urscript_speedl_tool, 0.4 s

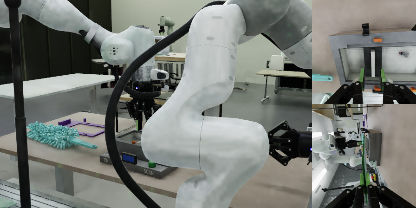R 300 330 968, -88 10 47, 9 100 -4, 5. L -43 348 1168, 0 100 1, 84 0 -54, 34. Camera 458, 0 22 98, 100 0 0

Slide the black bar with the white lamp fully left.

speedl(in_tool([0.000, 0.000, 0.000, 0.00, 0.00, 0.00]), a=5) # right
rq_move(255) # right
speedl(in_tool([-0.002, -0.001, 0.003, 0.00, 0.00, 0.00]), a=5) # left
rq_move(157) # left
